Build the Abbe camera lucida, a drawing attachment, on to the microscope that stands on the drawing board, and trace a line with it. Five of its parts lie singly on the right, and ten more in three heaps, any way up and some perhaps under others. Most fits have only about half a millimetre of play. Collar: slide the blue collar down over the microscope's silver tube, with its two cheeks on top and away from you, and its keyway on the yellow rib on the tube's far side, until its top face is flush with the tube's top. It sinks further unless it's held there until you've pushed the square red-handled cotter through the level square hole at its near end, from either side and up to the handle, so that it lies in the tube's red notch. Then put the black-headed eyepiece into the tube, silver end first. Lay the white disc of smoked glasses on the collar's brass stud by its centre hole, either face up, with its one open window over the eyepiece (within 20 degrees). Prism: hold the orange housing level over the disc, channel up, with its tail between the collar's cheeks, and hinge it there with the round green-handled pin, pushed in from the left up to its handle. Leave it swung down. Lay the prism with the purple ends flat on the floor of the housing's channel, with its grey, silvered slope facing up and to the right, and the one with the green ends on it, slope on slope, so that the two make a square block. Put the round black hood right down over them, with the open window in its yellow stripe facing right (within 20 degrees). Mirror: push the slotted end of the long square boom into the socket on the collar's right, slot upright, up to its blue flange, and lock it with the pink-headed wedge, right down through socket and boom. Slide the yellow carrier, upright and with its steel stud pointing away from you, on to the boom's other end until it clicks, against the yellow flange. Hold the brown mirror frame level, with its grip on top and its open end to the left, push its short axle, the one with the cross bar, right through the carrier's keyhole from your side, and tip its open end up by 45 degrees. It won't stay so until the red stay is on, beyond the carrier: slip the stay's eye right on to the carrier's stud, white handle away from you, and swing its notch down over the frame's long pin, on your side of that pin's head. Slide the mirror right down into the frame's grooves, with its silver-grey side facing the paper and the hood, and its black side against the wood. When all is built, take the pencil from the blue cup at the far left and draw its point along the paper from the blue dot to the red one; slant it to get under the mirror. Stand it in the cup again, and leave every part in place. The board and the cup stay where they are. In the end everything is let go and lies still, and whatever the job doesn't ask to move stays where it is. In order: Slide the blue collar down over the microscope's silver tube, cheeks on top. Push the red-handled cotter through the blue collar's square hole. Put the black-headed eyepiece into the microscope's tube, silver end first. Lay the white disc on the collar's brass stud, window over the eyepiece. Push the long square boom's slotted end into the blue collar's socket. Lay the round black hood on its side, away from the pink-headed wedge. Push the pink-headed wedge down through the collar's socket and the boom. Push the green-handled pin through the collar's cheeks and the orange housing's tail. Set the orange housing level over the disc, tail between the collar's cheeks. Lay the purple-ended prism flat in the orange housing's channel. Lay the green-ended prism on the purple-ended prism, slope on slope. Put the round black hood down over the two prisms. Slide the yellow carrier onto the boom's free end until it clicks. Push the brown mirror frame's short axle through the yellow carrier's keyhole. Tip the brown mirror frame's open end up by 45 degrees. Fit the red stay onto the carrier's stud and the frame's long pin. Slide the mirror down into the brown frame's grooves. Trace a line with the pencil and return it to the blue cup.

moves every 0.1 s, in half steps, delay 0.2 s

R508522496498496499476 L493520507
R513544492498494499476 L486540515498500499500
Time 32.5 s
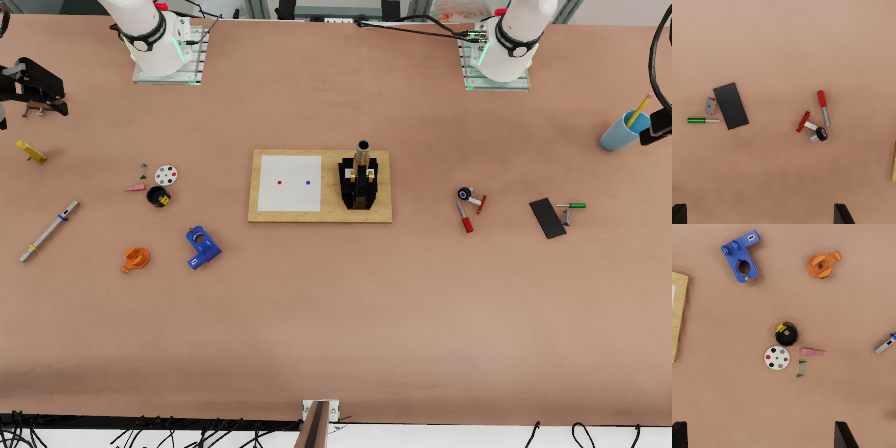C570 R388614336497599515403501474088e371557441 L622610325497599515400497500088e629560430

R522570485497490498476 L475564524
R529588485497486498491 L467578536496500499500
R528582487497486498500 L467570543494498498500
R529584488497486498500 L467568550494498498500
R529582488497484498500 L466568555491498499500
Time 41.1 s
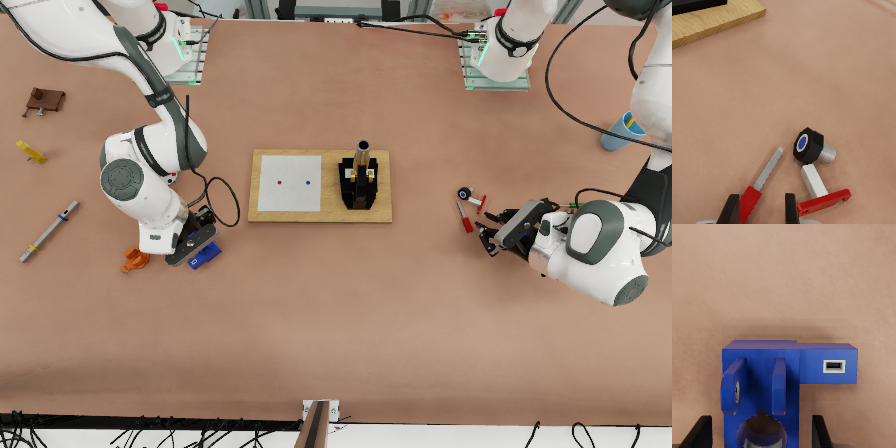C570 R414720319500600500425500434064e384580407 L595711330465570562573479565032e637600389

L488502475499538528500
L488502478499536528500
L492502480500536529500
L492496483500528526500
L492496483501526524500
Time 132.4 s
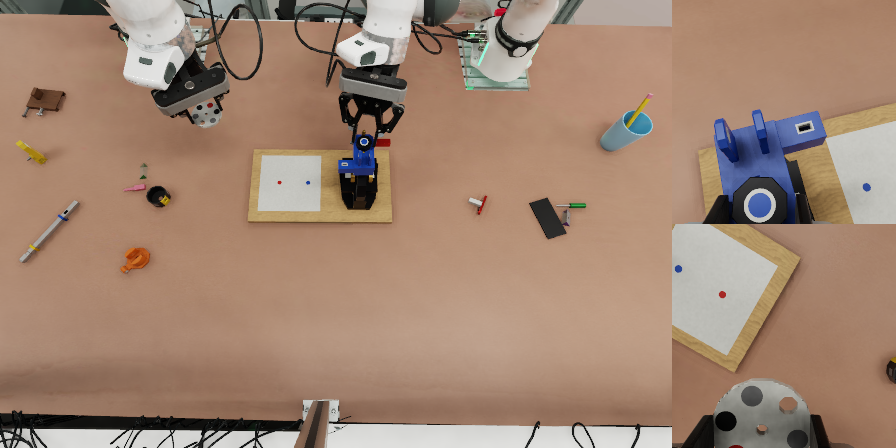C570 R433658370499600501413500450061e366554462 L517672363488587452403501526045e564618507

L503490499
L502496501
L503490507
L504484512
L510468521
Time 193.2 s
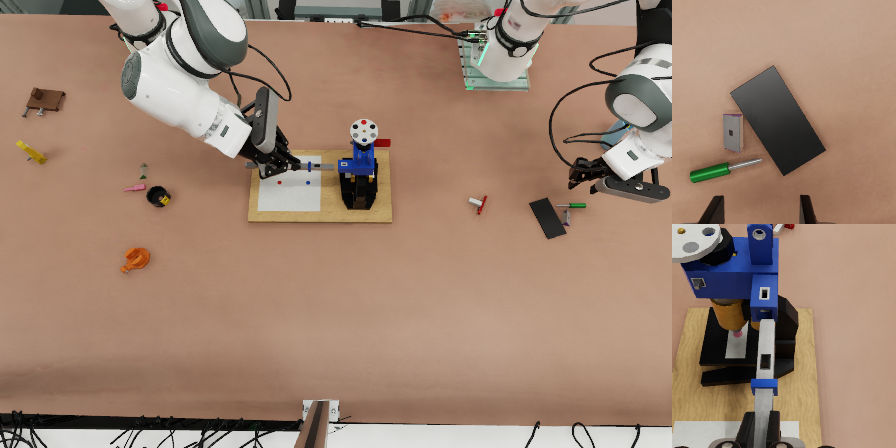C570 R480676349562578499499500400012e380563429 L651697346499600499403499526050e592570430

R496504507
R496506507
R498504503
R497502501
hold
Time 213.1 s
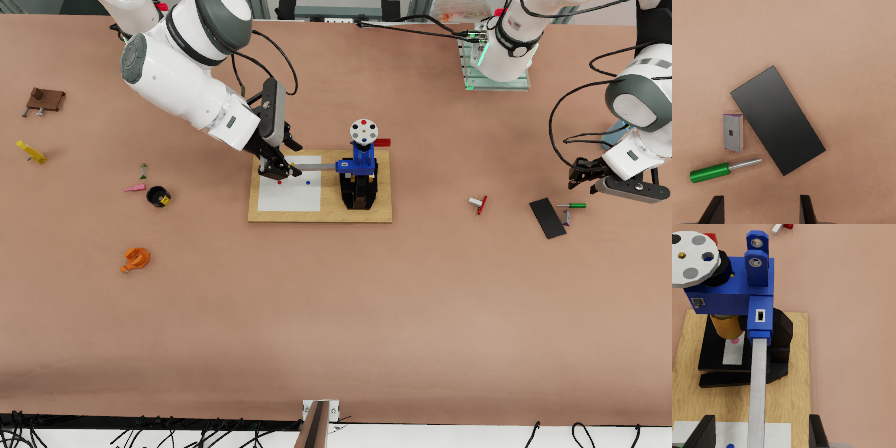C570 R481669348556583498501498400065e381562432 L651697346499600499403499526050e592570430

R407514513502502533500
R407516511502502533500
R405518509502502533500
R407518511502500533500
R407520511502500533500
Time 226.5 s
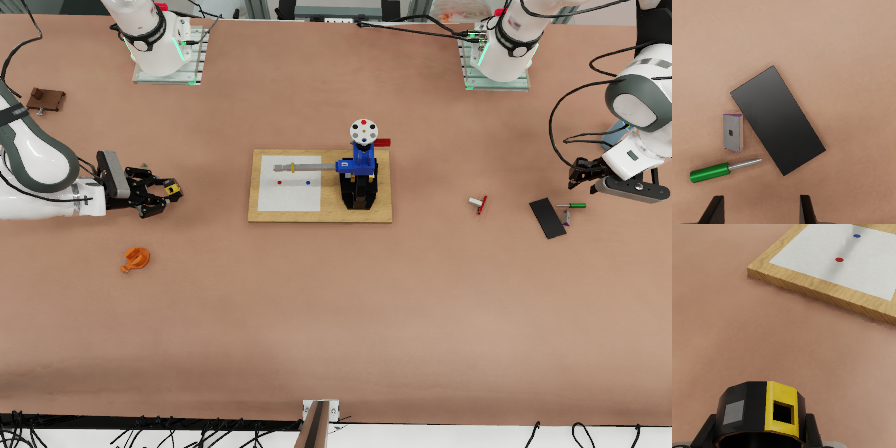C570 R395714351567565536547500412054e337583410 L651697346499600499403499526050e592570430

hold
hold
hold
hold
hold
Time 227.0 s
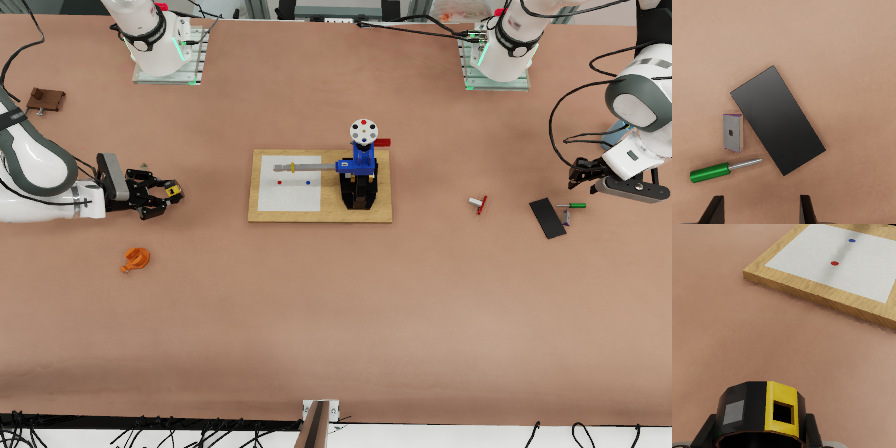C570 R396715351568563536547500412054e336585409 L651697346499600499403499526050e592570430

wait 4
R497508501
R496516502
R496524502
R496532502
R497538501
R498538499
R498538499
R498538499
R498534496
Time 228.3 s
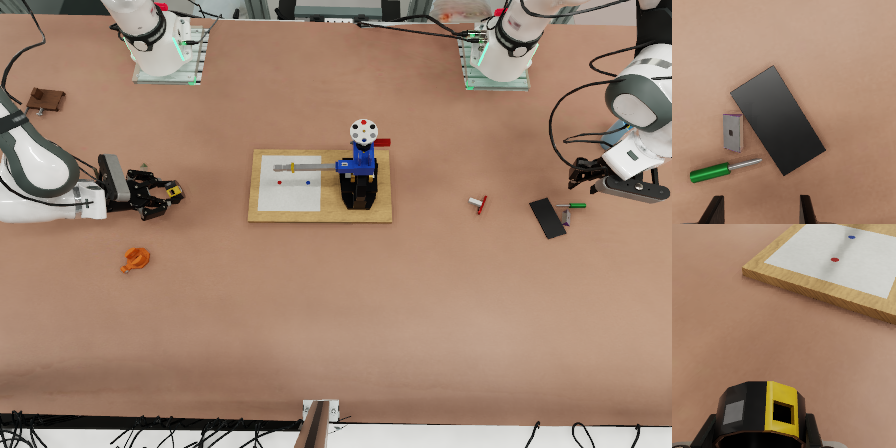C570 R396717351569563536546500411054e335586408 L651697346499600499403499526050e592570430

R498532496
R498532496
R496528495
R496526495
R496524495
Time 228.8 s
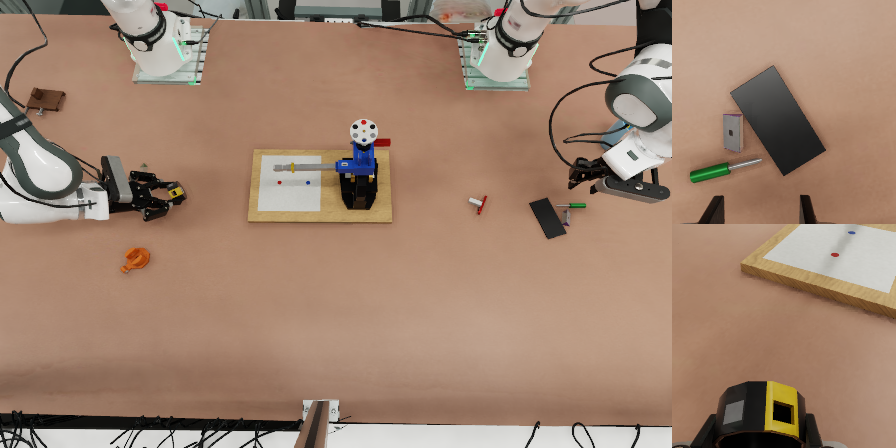C570 R396719351570563535545500411054e335587407 L651697346499600499403499526050e592570430

R496524495
R497524498
R497520498
R497516501
R497508501
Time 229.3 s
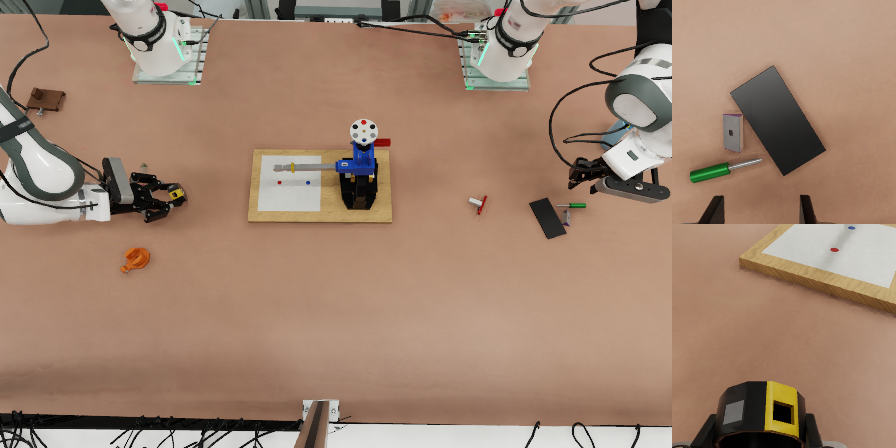C570 R396721351569563535546500411054e335588406 L651697346499600499403499526050e592570430

R497502501
hold
hold
hold
hold
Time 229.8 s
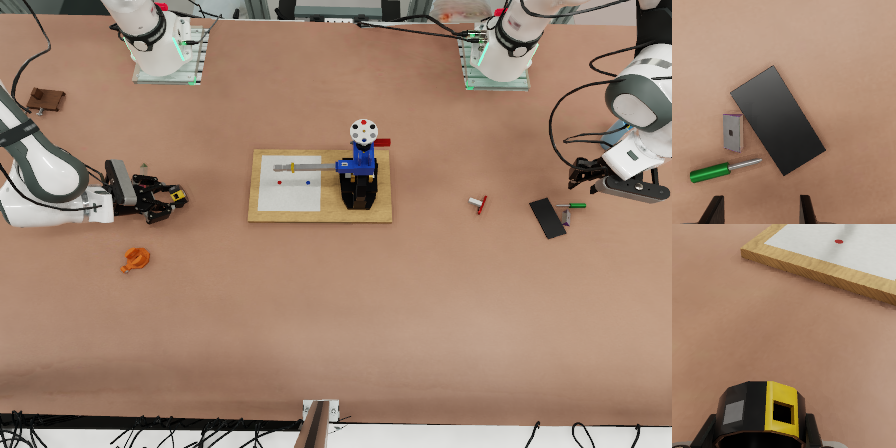C570 R396722351568564536547500412054e335589405 L651697346499600499403499526050e592570430

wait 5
R499498502500502500515
R499498502500502500515
R499498502500502500515
R499498502500502500512
hold
hold
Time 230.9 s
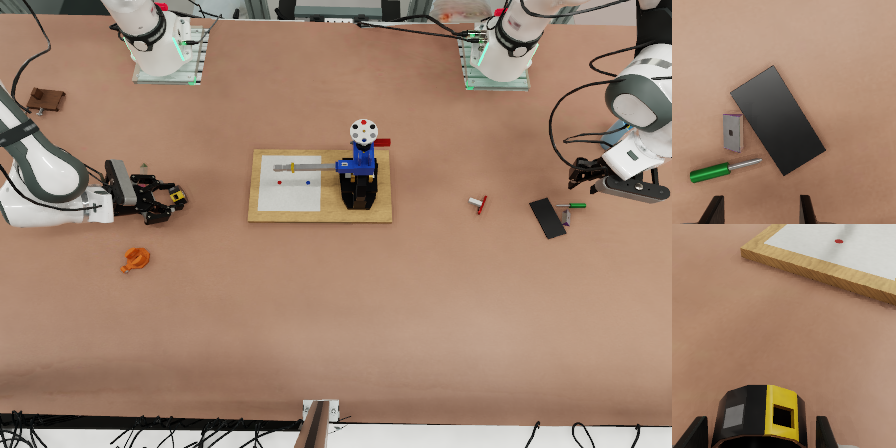C570 R396722351568564536547500412068e335589405 L651697346499600499403499526050e592570430

hold
hold
R503498502
R503496502
R503496502
R497490498
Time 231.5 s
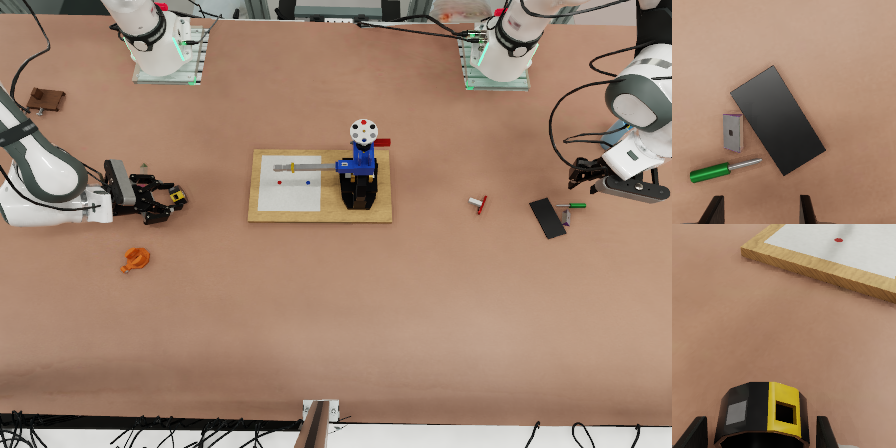C570 R395723351568564536547500412069e335589406 L651697346499600499403499526050e592570430

R488484492
R477474485
R467464481500500500500
R460456481498500506463
R457454479497500512463
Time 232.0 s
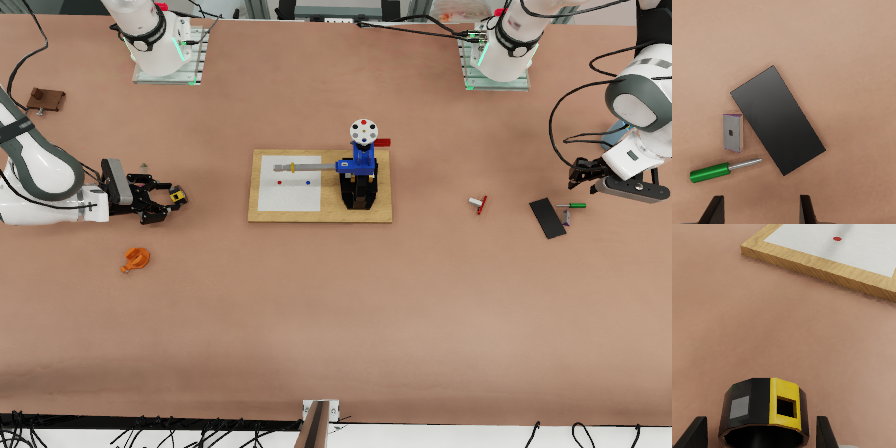C570 R393721350568565534546499411069e335587407 L651697346499600499403499526050e592570430

R461460486493502524463
R466468497492502533478
R471482512490502544493
R478492519488502552500
R485496523485502555500
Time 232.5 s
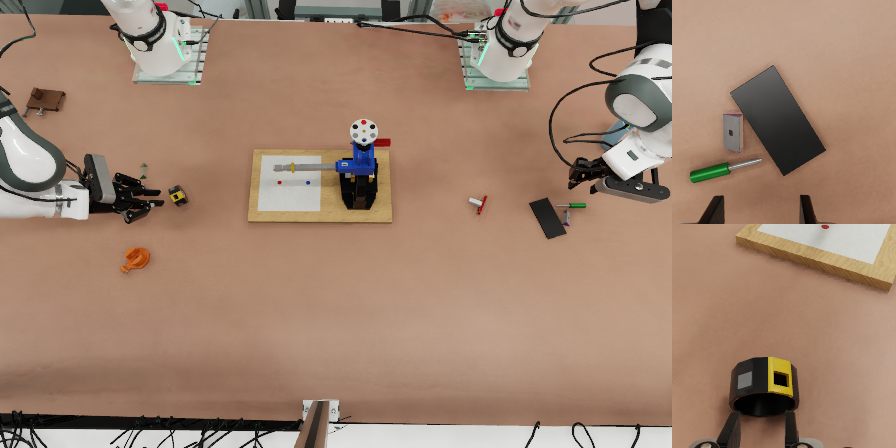C570 R386714346562573529543500410031e338580412 L651697346499600499403499526050e592570430

R486496524485502555500
R484496525484504554500
R478496522484504554500
R478496522484504554500
R481494518484504554500
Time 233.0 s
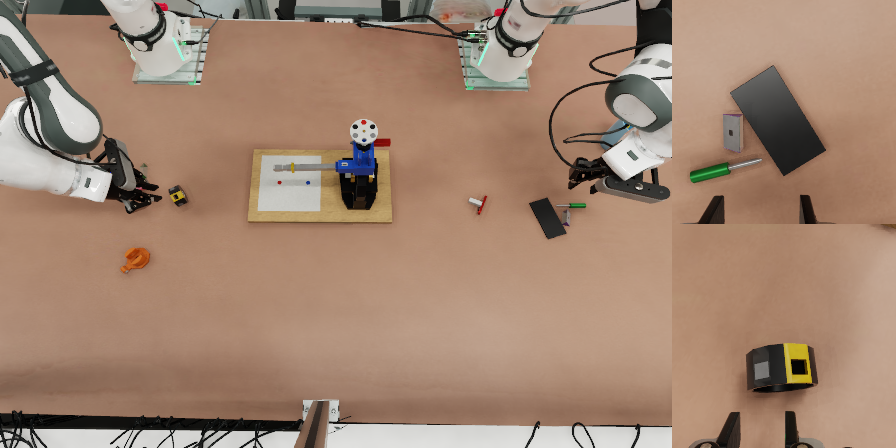C570 R384714349536591519538505408031e351569420 L651697346499600499403499526050e592570430

R485494516482504553500
R486494515480506552500
R488494514481506550500
R487494513481506550500
R489494509483504548500
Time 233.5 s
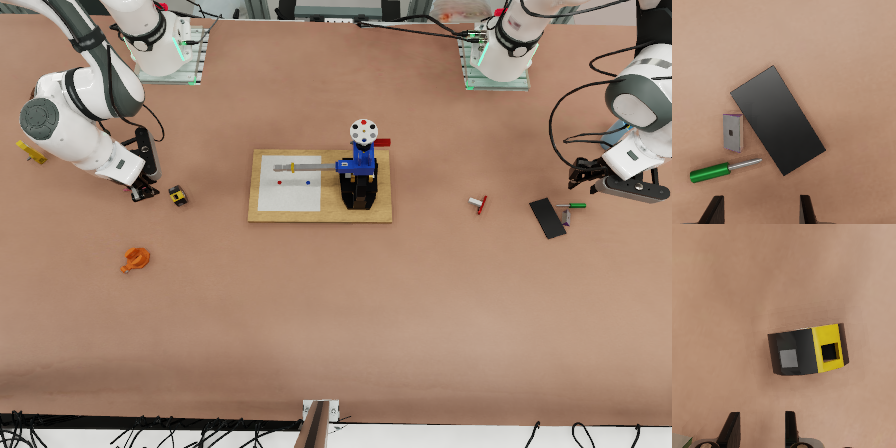C570 R381715354503600508532507406031e363563427 L651697346499600499403499526050e592570430

R488496507483504548500
R487496506481506550500
R482496505483506551500
R480496501482506553500
R481496497482506553500
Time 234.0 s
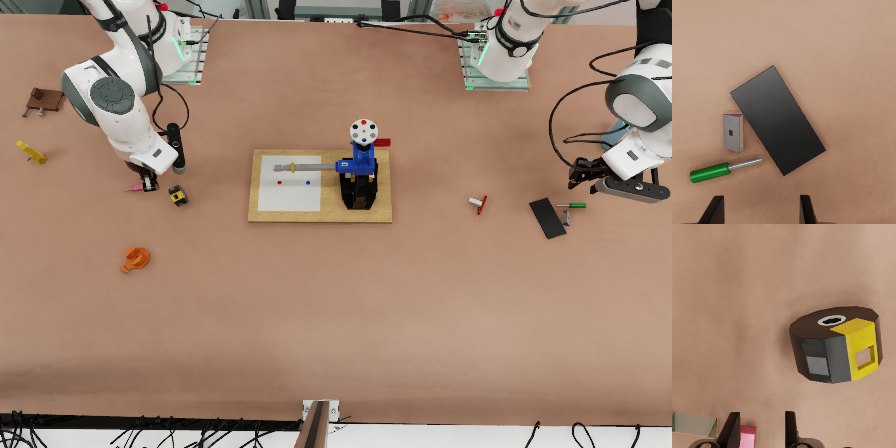C570 R380715358472596498526505404031e370562429 L651697346499600499403499526050e592570430

R481500492482506553500
R482506488482506553500
R488510478486502539500
R490514472487502537500
R487514470488504540500
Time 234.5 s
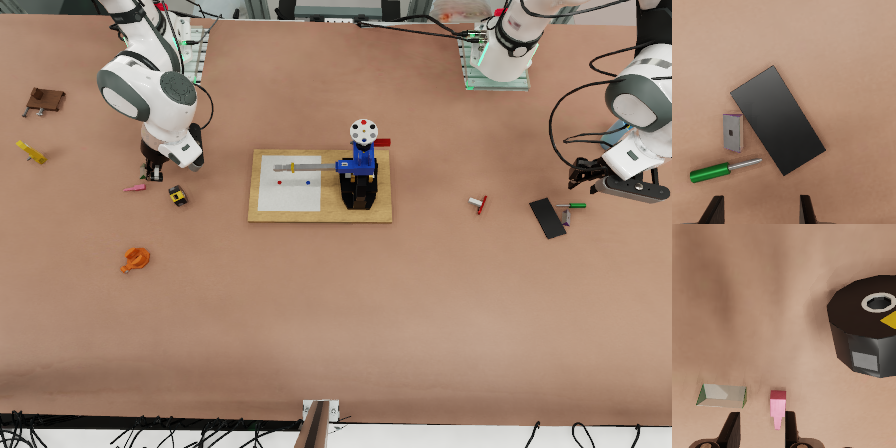C570 R376714363444582490520502402031e376563428 L651697346499600499403499526050e592570430

R487512470488504540500
R492512468487502537500
R498512467490500527500
R499510466493498517500
R499506466495498511500
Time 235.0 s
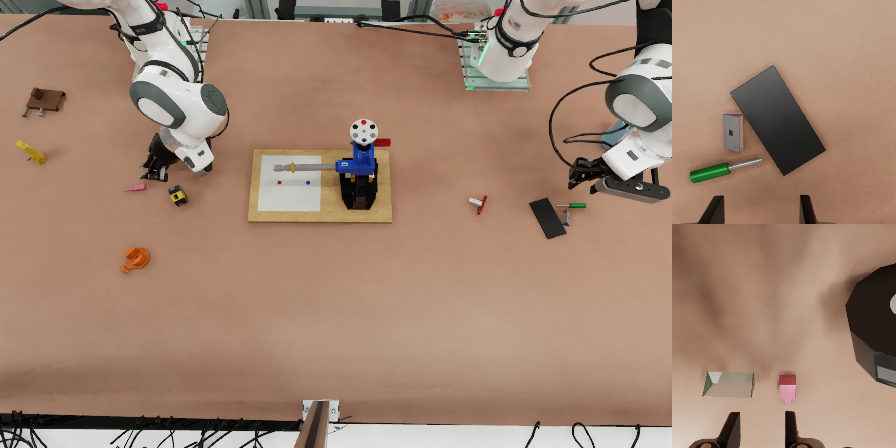C570 R374715365428569488516500401031e381567422 L651697346499600499403499526050e592570430

R497500465496498509500
R498498467495498508500
R499500468496496509500
R502502475497496508500
R504506483
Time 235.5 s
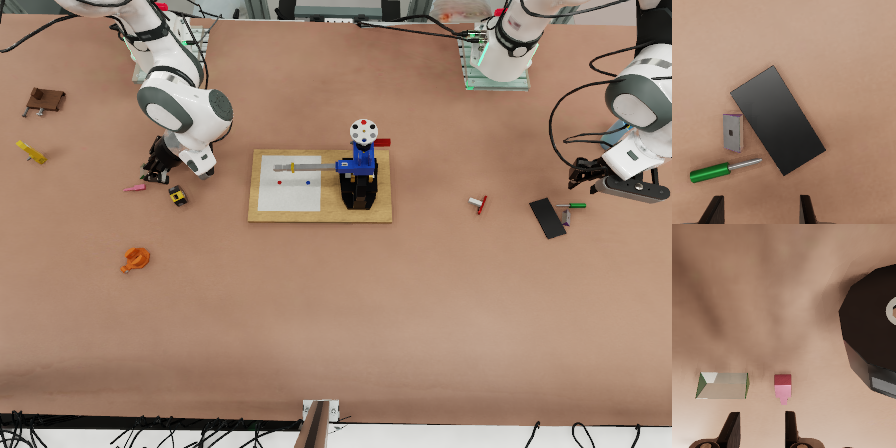C570 R374715363426566487516499401031e383569419 L651697346499600499403499526050e592570430

R503506492
R499504497
hold
R497496501
R499494502
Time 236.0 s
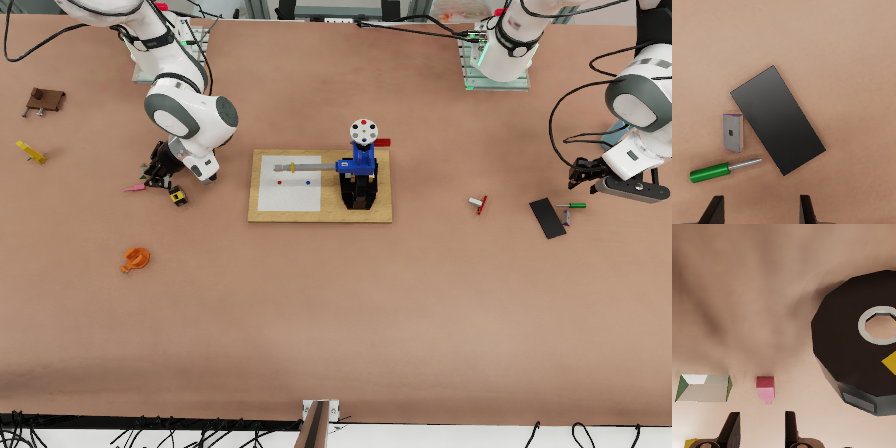C570 R374717360424563486518499402031e385571417 L651697346499600499403499526050e592570430

R499494502
R499494502
R499494502
R499494502
R499494502
R499496502
R498496503
R499498504
R498500506
R498500506
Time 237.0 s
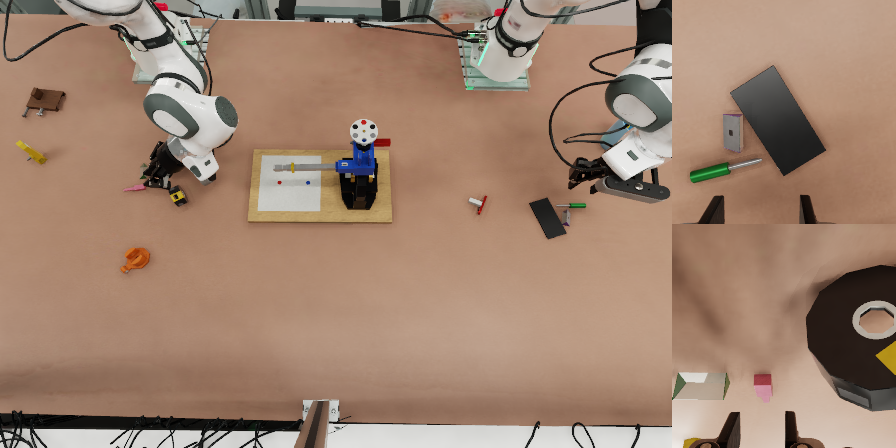C570 R374716360424563485517498402031e385571417 L651697346499600499403499526050e592570430

R498500506
hold
hold
hold
hold
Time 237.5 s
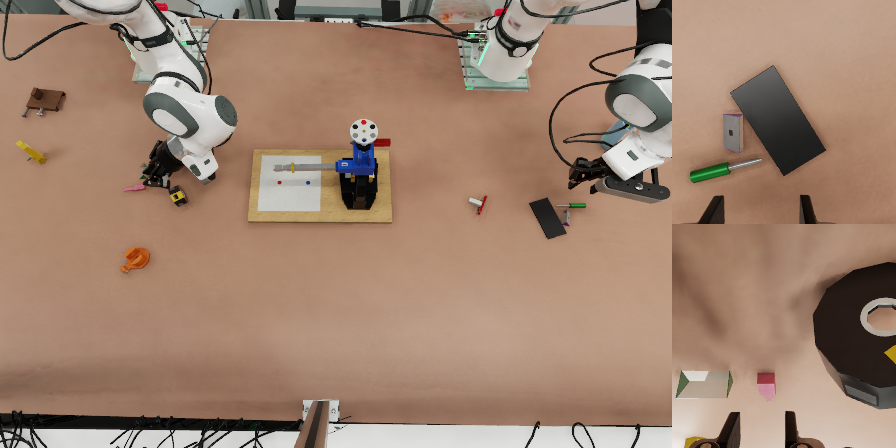C570 R374716360424563485518499402031e385571418 L651697346499600499403499526050e592570430

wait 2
R494508498
R488514497
R479522496
R470530495502500497500
R467536492
R467538492
R476534493
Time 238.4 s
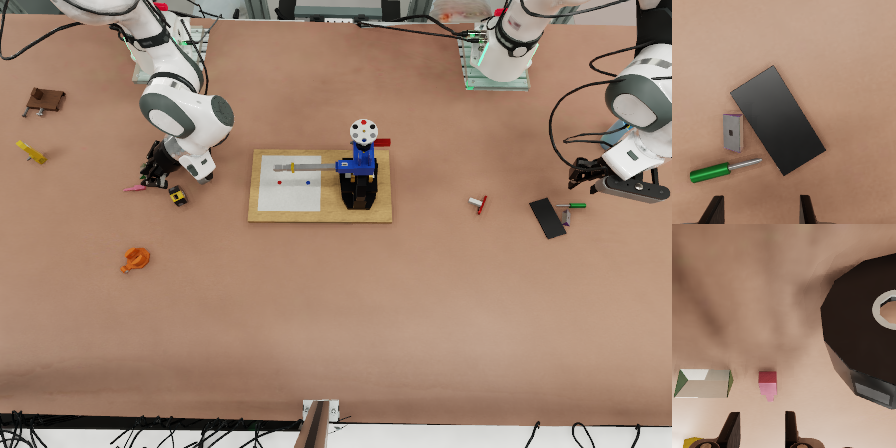C570 R371717360424564485518499402031e384571417 L651697346499600499403499526050e592570430

R481534492
R486532493
R486532493
R487530491
R486530493
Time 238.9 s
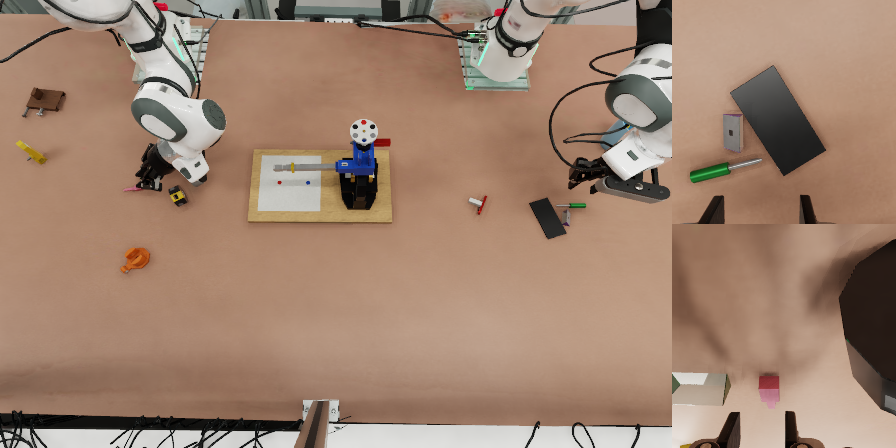C570 R367719360425564486518500402031e383572416 L651697346499600499403499526050e592570430

R484532492
R487530491
R488528492
R493524493
R496522492
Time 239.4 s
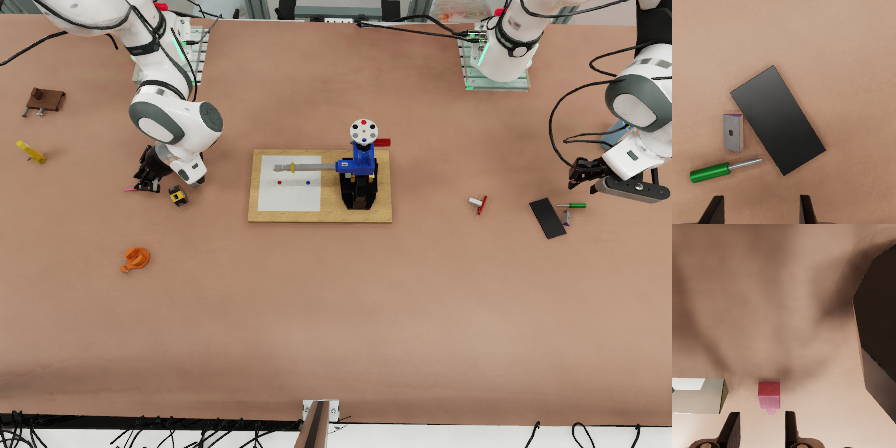C570 R365721360425564486518500402031e382573415 L651697346499600499403499526050e592570430

R497520491
R497520491
R498518492
R500514493
R503508492
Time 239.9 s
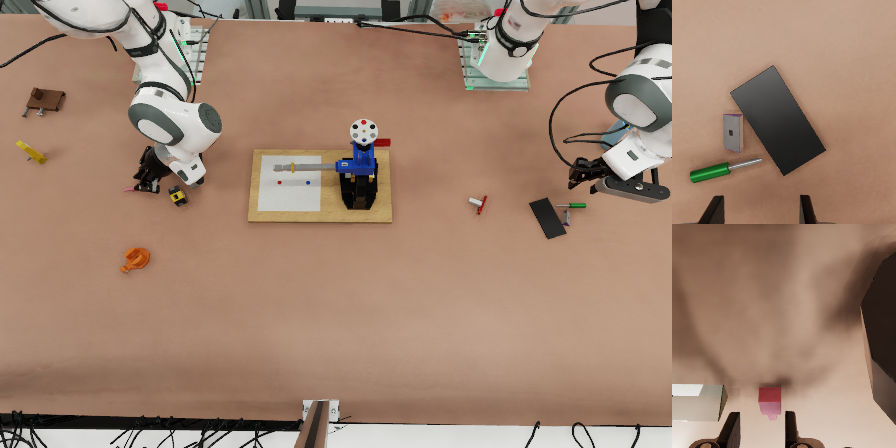C570 R364723360425564486518500402031e382573414 L651697346499600499403499526050e592570430

R503504492
R502498497
R501496498
R500494500
R501496503
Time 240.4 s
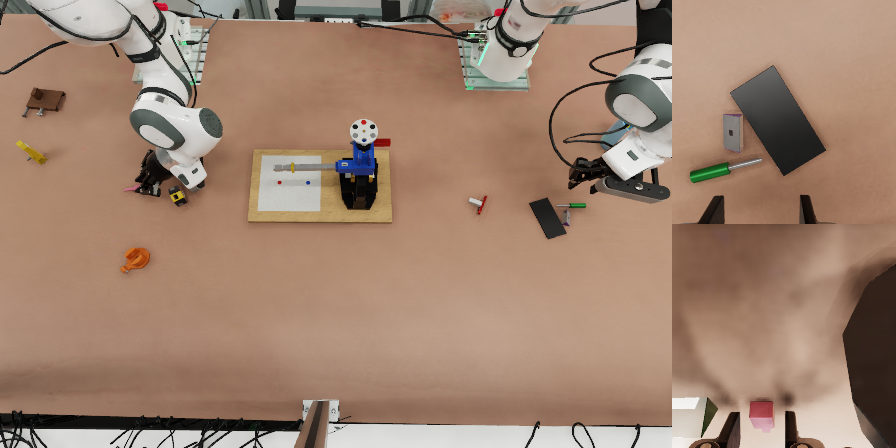C570 R364725359425564486517499402031e383575412 L651697346499600499403499526050e592570430

R501496503
R501496503
R501496503
R501496503
R501496503
R499496502
R499496502500498500469
R499496502500498500469
R499496502500500500469
R498496503500500500484
R498496503500500500486
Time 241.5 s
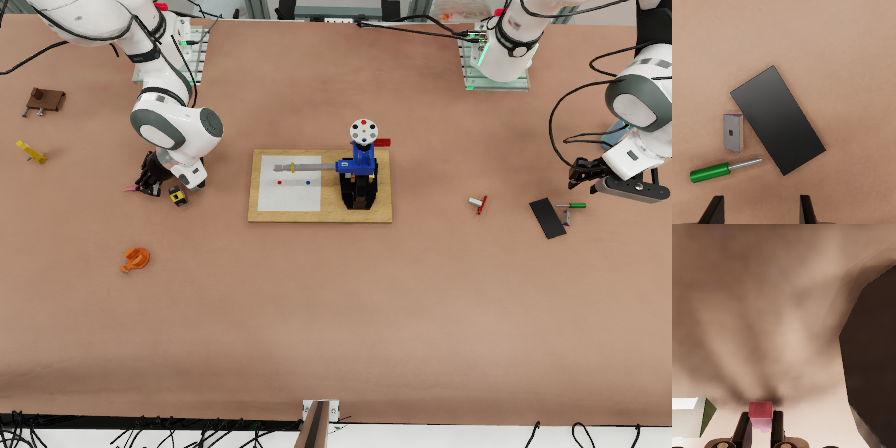C570 R365725358425564486518499402015e383575412 L651697346499600499403499526050e592570430

R498496503500500500486
R498496503500500500486
R499496502
hold
hold
hold
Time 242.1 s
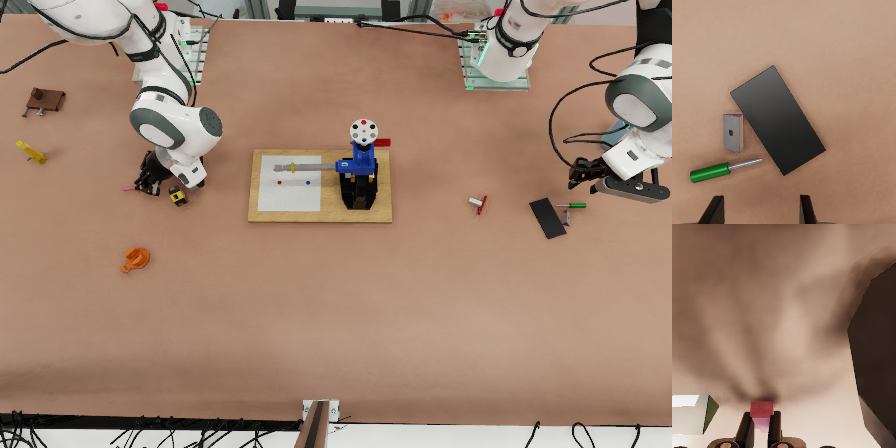C570 R364724359425564486518499402013e383575412 L651697346499600499403499526050e592570430

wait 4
R500494500
R500486500
R502468501
R503452502
R512432503499504497490
R520418506497508493490
R541406510493514488490
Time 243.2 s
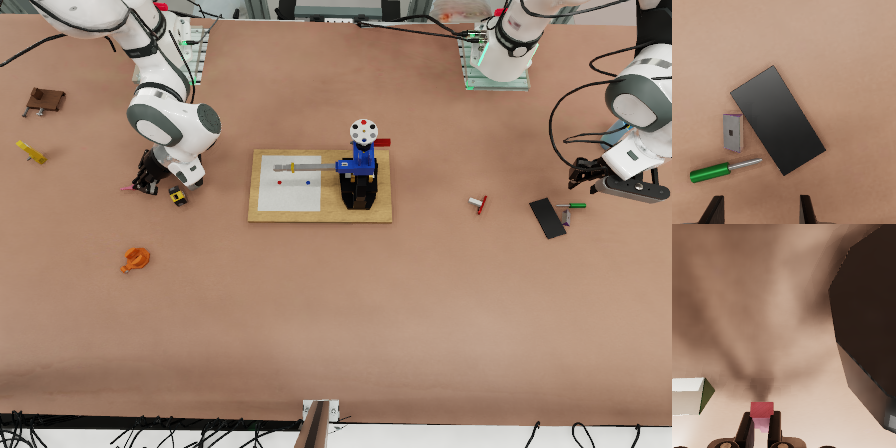C570 R364721358425564485518498402013e382572415 L651697346499600499403499526050e592570430

R557402511489520483490
R578402513485524476490
R589406511482528473490
R597412509479530470490
R602420509478532469490
